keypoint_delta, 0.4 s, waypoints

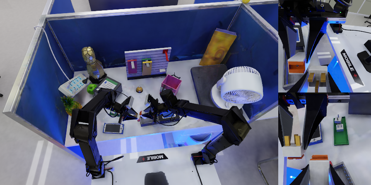R 31 801 396, -85 53 1, 17 25 95, 26. L -19 785 369, 89 37 -26, -17 -25 -95, 26. Camera 939, 0 83 56, 100 0 0

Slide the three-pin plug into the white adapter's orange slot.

R500500500504506525496493476 L505503506508495525500482476
